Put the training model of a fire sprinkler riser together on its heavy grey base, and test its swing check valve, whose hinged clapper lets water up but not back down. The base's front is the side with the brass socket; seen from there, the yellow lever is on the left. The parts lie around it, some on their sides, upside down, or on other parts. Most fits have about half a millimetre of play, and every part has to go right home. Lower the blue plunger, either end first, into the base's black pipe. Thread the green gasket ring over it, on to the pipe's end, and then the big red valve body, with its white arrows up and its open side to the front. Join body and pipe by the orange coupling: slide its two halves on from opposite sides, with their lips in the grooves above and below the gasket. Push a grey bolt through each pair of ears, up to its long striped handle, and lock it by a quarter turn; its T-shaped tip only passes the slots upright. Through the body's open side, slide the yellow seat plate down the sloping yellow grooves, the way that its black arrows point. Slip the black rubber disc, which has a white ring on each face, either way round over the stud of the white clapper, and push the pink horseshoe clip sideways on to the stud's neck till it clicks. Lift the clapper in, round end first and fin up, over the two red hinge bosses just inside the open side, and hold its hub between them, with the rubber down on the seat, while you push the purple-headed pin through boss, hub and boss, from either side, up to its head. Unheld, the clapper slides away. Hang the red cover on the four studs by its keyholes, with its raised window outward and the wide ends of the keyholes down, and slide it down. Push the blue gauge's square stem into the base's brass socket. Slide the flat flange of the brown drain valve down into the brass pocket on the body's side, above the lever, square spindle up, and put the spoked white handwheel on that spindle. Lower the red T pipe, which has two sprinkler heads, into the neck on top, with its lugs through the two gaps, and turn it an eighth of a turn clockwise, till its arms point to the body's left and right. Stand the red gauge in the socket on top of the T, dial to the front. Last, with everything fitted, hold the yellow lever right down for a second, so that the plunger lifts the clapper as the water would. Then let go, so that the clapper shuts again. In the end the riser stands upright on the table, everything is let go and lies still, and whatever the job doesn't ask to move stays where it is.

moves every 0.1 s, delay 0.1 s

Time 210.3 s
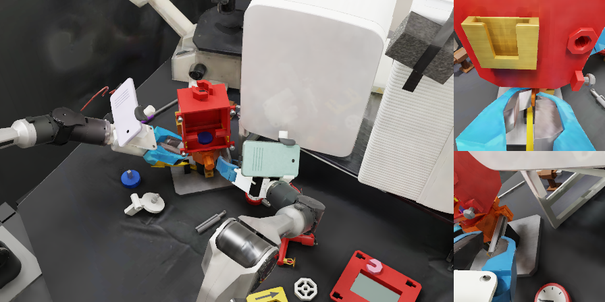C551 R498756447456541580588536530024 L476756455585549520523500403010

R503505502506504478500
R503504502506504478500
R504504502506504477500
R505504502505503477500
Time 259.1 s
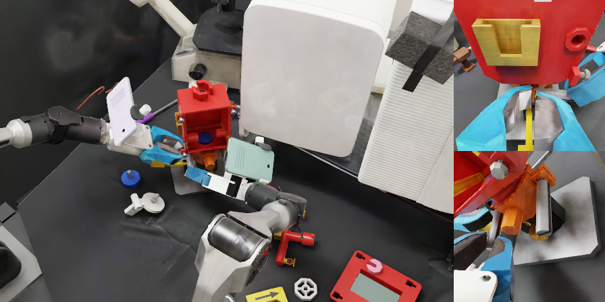C551 R477757440437539567570566528014 L474755454585549519523499403009

R499498501
hold
hold
hold
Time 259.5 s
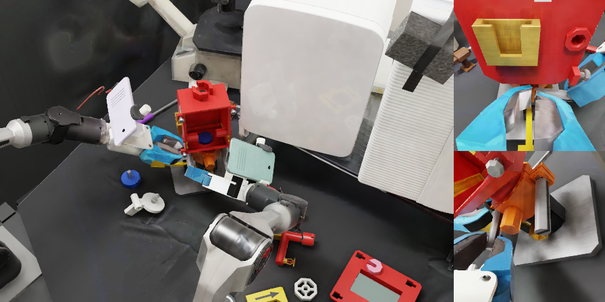C551 R477757440436539567569567528014 L474755454585549519523499403009

hold
R500499500500500500514 L500500499500500500515
R500499500500500500511 L500500500500500500515
R500499500500500500507 L500500499500500500510
hold
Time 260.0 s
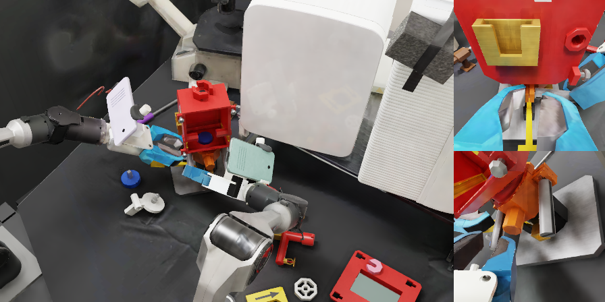C551 R477756440435538566568567529024 L474755454585549519523499403023

R502501501
R502501501
R502501501 L489494497
R502501501 L479488494
R510497493499502498500 L468483495501498500500
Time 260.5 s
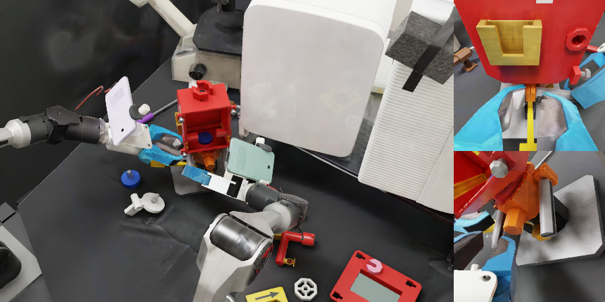C551 R477756440435538566568567528024 L472754455585549521524500403023

R519493485499503496500 L463482495502497501500
R519492483499504496500 L471488495
R521495475496502492500 L473493505502496502500
R522498469493501490500 L473496515503494502500
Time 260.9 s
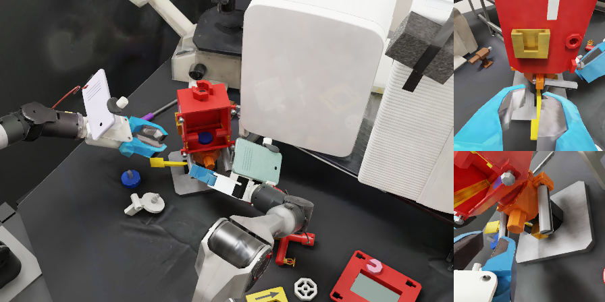C551 R482753437439539569571565526024 L462747456584548526528503404023

R524500466491500488500 L471497521504492502500
R525503463491500486511 L472498527505491502500
R525506461490500484511 L473498533506491502500
R524506462491500484505 L474499535506491502500
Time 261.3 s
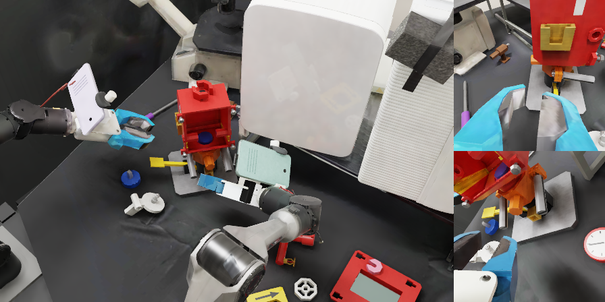C551 R488751427444552565579558521031 L453746464581548535536508407023

R524508461490500484517 L475499536506492502500
R525510460490500484516 L476499537505492502500
R524510461491500484508 L478500537505492501500
R524510459491500484516 L477498538505493501500
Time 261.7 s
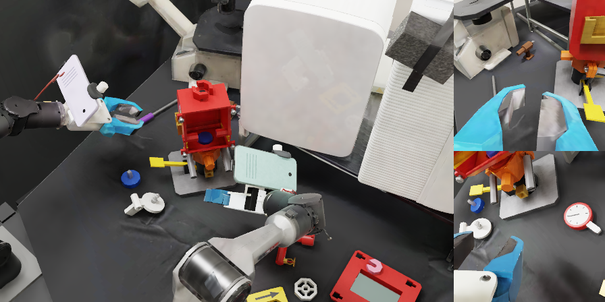C551 R496751415456568558588544516050 L444745477575547547545515412023

R523511458491500483515 L475497538504494501500
R523511459491499484507 L476497536503495501500
R524512459491499483516 L486499523
R526512458491498483515 L496501509
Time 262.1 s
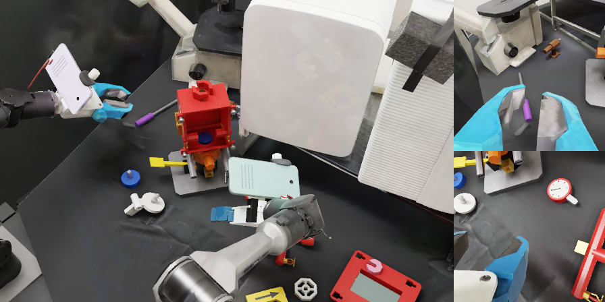C551 R502753403467579552594529514072 L435744490570545555553519417023

R524512459491498484507 L503501500
R525513459490498484516 L504501498
R525513457489497484516 L504501499
R524512459490497485508 L504501499
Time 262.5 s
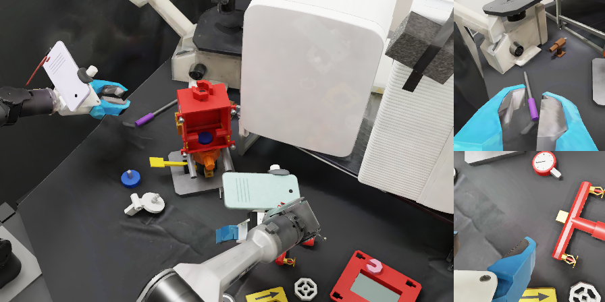C551 R509755391480588543598515515093 L436744490570545555552519417023

R524513458489496485514 L503501499
R525515457488495486513 L502501499
R524514459488495486506
R523516460487494488500
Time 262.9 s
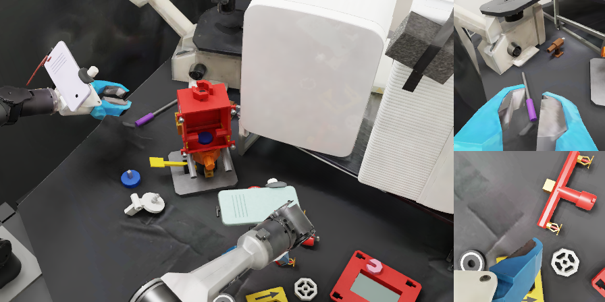C551 R515759379491594532598503518107 L436744490571545554551519416023

R521516462486494489500
R519515467487494491500
R515512472489495492500
R511513478490496495500
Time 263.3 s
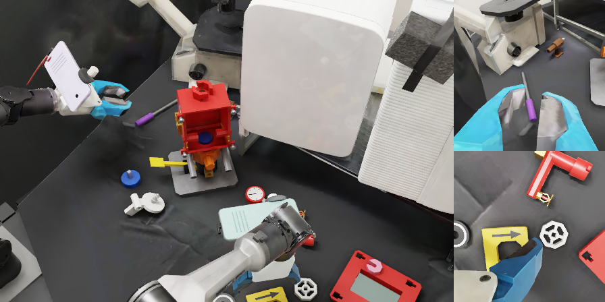C551 R520762369499598520597497523107 L436744490571545554551519416023

R509515481490496497500
R508515484490496498500
R507514486491497498500
R506513487492497498500
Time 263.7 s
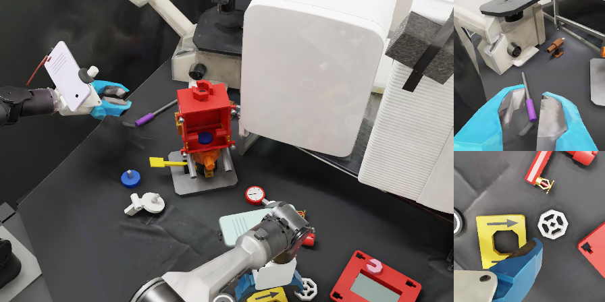C551 R521765366500599513597497525107 L436744490571545554551519416023

R506512488492497498500
R506512488492497498500
R506512488492497498500
R506509490494497498500
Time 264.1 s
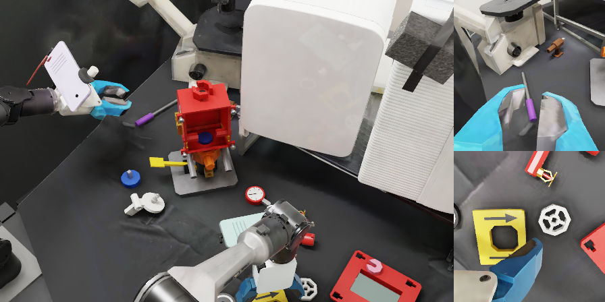C551 R522767364500600507596498527107 L436744490571545554551519416023

R505506493496498499500
R505505494497498499500
R504505494497498499500
R504504495498498499500
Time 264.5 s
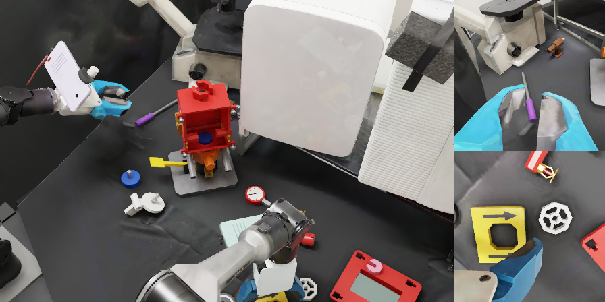C551 R522768363500600504596499527107 L436744490571545554551519416023

R504504495498498499500
R504503495498498499500
R503503496
R502502498
hold
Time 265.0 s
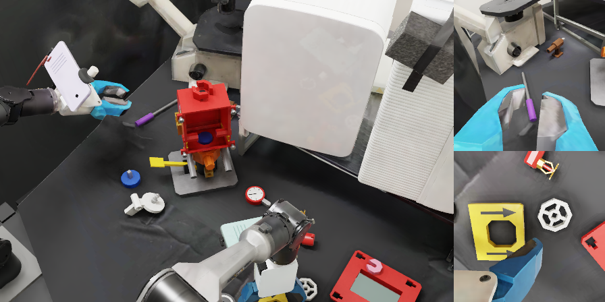C551 R523769362501600502596499528107 L436744490571545554551519416023

hold
hold
R500508500
R500515500499500500500
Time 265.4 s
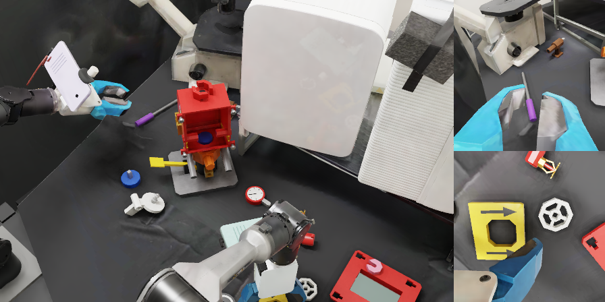C551 R523769361500600502596499529107 L436744490571545554551519416023

R501515501
R502513502
R502511503
R501510502500501500500
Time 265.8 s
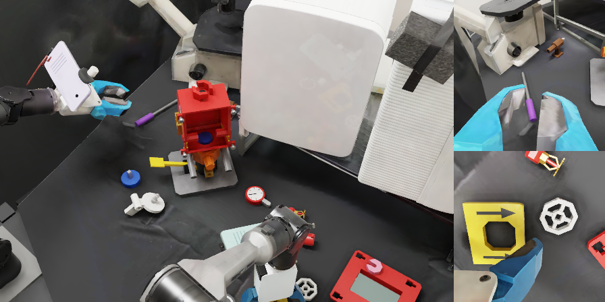C551 R523774361500600501596500529107 L436744490571545554551519416023

R501509502
R501509502
R501509502
R501509502
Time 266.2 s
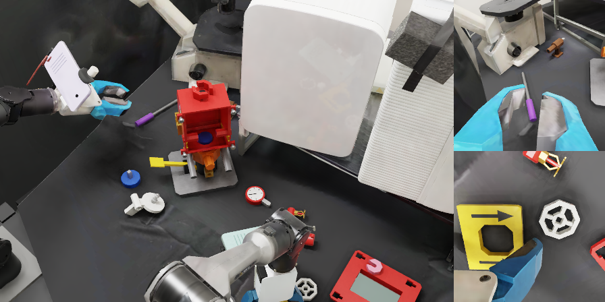C551 R523777361500600500596500529107 L436744490571545554551519416023

R501505502
R501502502
hold
hold
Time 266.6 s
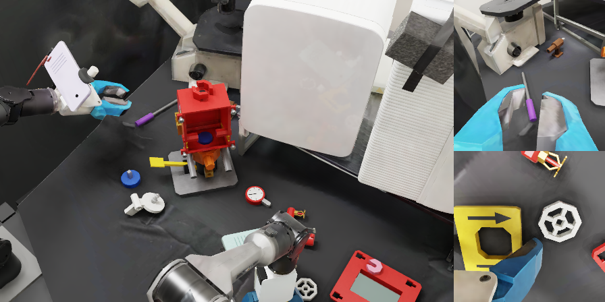C551 R523779361500600500596500529107 L436744490571545554551519416023

hold
R500500501500500500460
R500500501500500500460
R502501501500500500460
R501503500500500500460
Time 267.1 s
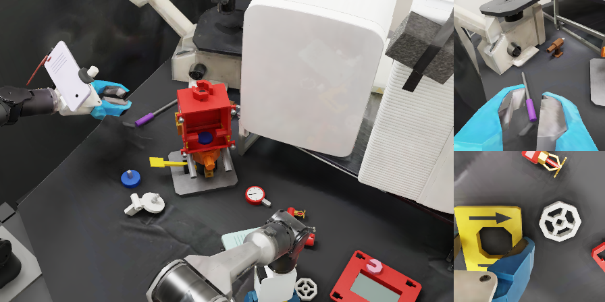C551 R523778361500600500596500529083 L436744490571545554551519416023

R501502501500500500460
R501502501500500500460
R501502501 L503494487505504502500
R501502501 L505489473509507504500
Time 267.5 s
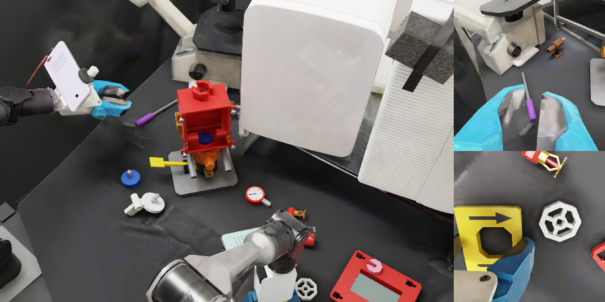C551 R523778361500600500596500529083 L436744490571545554551519416023

R501503501 L506487467511508505500
R501503501 L509484464514511506500
R501502501 L509484464516512507500
R501502501 L508484464518514508500
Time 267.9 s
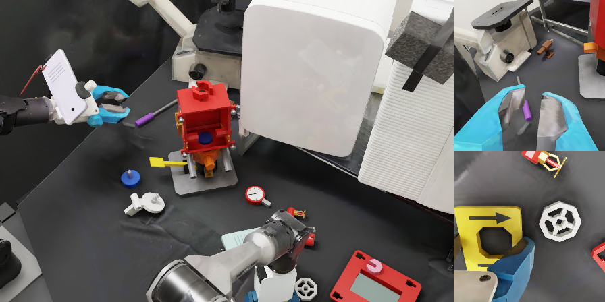C551 R523778361500600500596500529083 L437740479574542553540535415023

R501502501 L509485465518514508500
R501503501 L508486467519515508500
R501503501 L508487468519515508500
R501502501 L508488470519515508500
